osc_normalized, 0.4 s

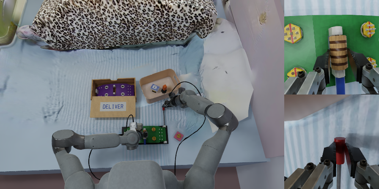R 561 -190 28, 10 42 -90, -2 -91 -42, 17. L 353 -37 56, 25 -26 -93, -2 -96 27, 26. Camera 55 -22 1418, 40 -1 -91, -3 -100 -1

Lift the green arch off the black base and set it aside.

[0.000, 0.000, 0.000, 0.000, 0.000, 0.000, 1.00, -0.002, 0.001, 0.046, 0.000, 0.000, 0.006, 1.00]
